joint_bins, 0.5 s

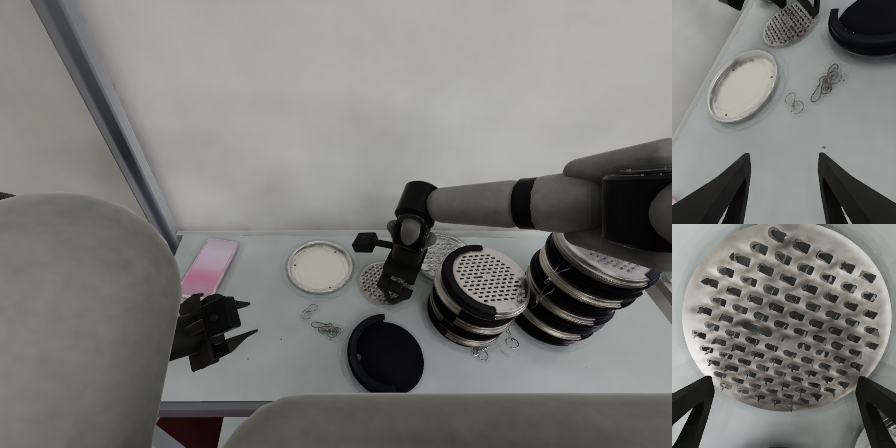R joints -58 16 -83 -68 41 55 -23, 481 -89 19, -1 1 -100, 90 -43 -1, 89. L joints -20 91 -68 -117 5 -27 4, 344 199 111, 53 -68 -50, -84 -35 -42, 43. Torso joints 709. Base. Camera 65 63 618, 71 -2 -71, -1 -100 2

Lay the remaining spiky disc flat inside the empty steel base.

130 120 130 136 125 128 128 255 128 128 128 128 128 128 128 124 128 128 128 128
